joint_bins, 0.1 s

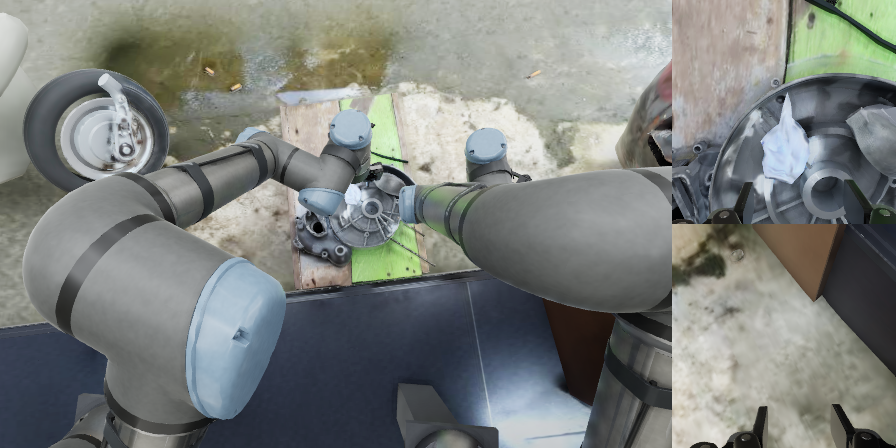R joints -83 -152 -102 -28 71 125, 546 -459 254, -16 -34 -93, -89 45 -1, 47. L joints -113 -153 -83 -37 86 -37, 565 -106 293, -9 -5 -99, 25 -97 2, 65. Camera 342 -102 1192, 13 4 -99, 6 -100 -4

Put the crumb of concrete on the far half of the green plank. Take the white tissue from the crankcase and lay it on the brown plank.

124 116 144 114 117 131 137 128 128 128 129 128 128 188
